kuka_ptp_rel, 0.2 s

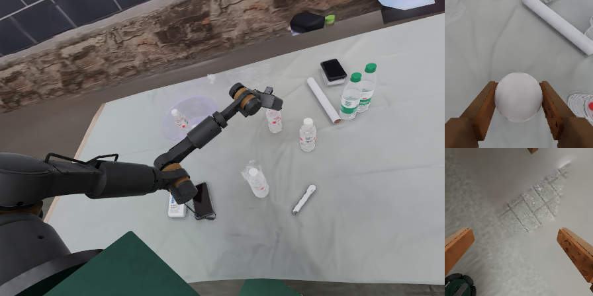R joints 116 -88 73 76 -9 -50 -157, 449 -430 -43, 41 -2 -91, -3 -100 1, 72. L joints -143 -86 116 -75 2 62 -26, 799 394 182, 60 0 -80, -1 -100 -1, 32. Base. Head 36 59. Camera 265 31 833, 32 53 -79, 54 -79 -31

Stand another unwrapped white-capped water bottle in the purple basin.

R: GRIP(72.0)
L: PTP_REL {A1 -0.87, A2 1.72, A3 -0.63, A4 -5.58, A5 -2.44, A6 5.83, A7 1.42}
L: GRIP(19.6)
